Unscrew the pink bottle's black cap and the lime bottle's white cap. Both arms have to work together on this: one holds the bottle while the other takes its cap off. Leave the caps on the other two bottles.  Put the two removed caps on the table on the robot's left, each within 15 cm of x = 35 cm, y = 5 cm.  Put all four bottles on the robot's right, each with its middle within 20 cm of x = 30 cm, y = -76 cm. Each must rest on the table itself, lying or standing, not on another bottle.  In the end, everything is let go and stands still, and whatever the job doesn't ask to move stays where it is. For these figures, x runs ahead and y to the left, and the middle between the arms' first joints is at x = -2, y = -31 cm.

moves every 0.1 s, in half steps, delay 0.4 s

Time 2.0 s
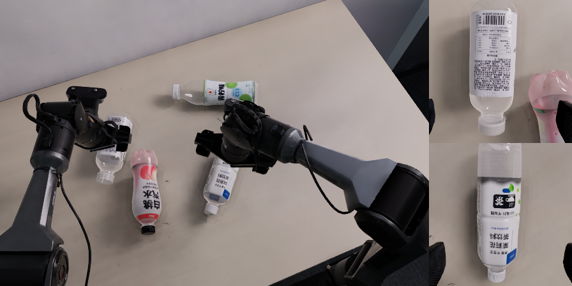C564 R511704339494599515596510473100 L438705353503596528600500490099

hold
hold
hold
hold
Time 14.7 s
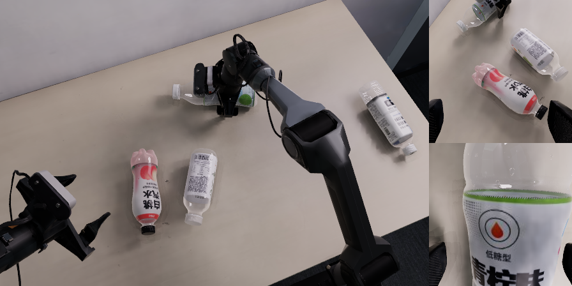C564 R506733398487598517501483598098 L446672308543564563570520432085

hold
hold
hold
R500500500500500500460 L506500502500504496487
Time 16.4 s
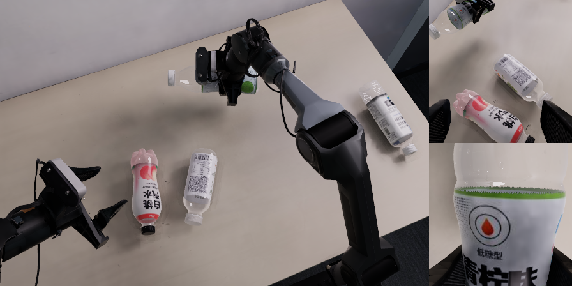C564 R505711395476594523496475597058 L456672313559555559566510425073

R466464338494450534490 L530500511500510489500
R466464349498456535490 L527500508500508489500
R474470381500466530490 L523502506499508491500
R480476409500474523490 L521502506500506494500
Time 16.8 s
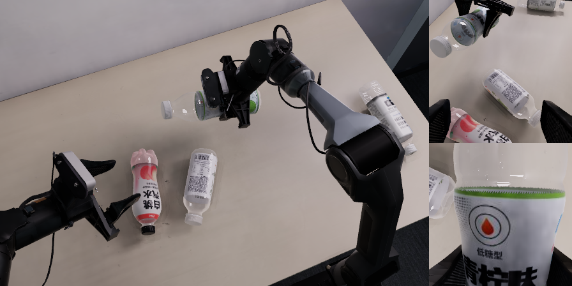C564 R501702366456590503468482593058 L462672317567549556563504422073

R487484448501486513490 L518502502500506496500
R493492472500494506490 L513502500
R495496483 L508504501
R497498486 L508504501
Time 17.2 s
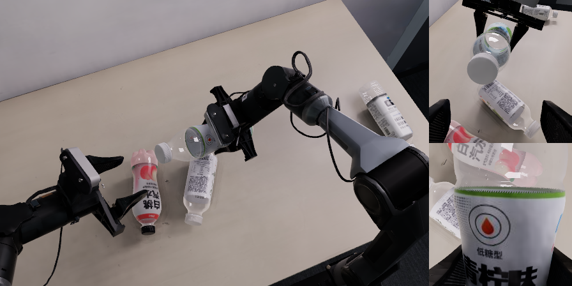C564 R497697347443582492454476586058 L465672318570546555561502421073

R497498486 L508504501
R497498486 L508504501
R498498489 L507502498
R500498494 L504500500
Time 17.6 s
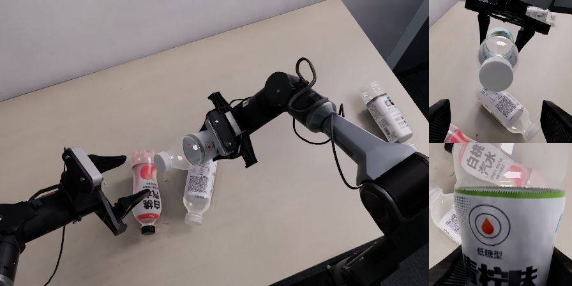C564 R496695344440580491452474584058 L466672318571545555561501420073

R500500496
hold
hold
hold
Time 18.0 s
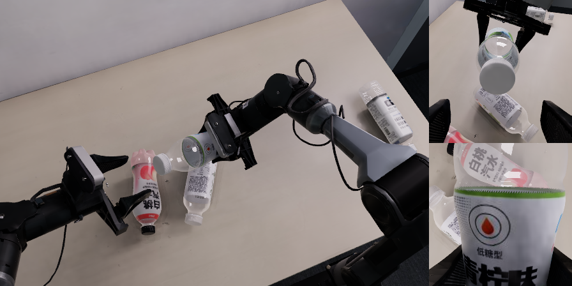C564 R496695342440579490452474584058 L467672318572545553559501420073

hold
L517506511502502501489
L534512523503502503489
L544516536505502504495
L542520541507498505500
L533518538505496504500
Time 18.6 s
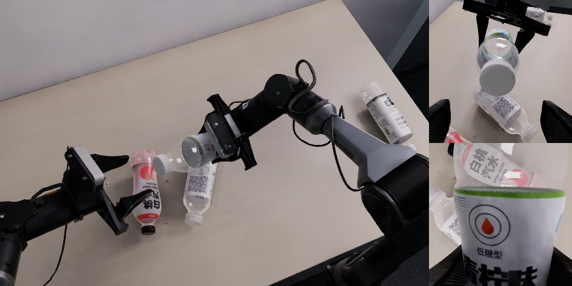C564 R496695342440579490452474584058 L467672318572545553559501419070

L526518533503496503500
L513510524
L501506515
L495502509
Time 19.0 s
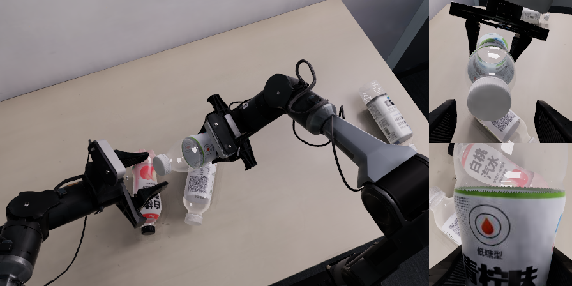C564 R496695342440579490452474584058 L475675322573545551556502417063

L493500506
L493500506
L493500506
L496500505
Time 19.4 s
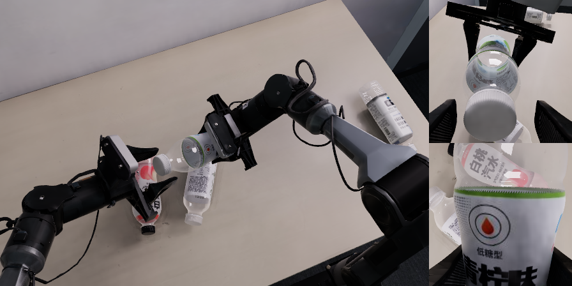C564 R496695342440579490452474584058 L478677325573545551556503417063

L497500503
hold
hold
hold
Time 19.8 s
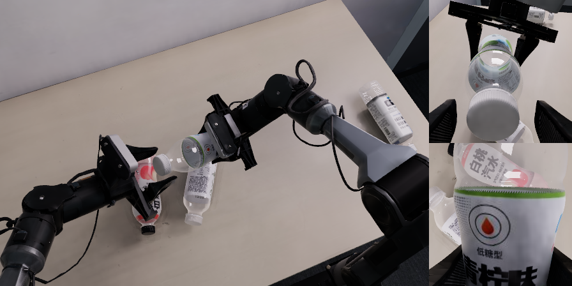C564 R496695342440579490452474584058 L478677326572545552557504418063

L500500500500500500460
L500500500502500501460
L500498500500500500460
L500500500500500500462
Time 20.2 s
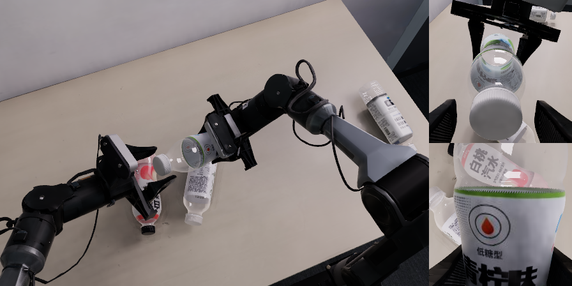C564 R496695342440579490452474584058 L478677326572545553557504418063

L500500500500500500462
L500500500500500500462
L500500500480488486490
L500500500460476470490
